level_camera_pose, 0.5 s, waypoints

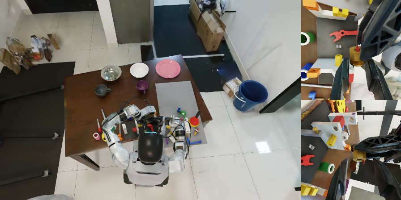R 1 1057 466, -95 28 14, -27 -96 12, 43. L -27 1066 463, 42 90 -7, 29 -21 -93, 23. Camera 1235, 0 86 51, 100 0 0
R500764367405528514473404512043 L493767366542590493529479407023

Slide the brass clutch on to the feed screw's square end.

R497766368406529516473405513043 L493767366543590492529478407012
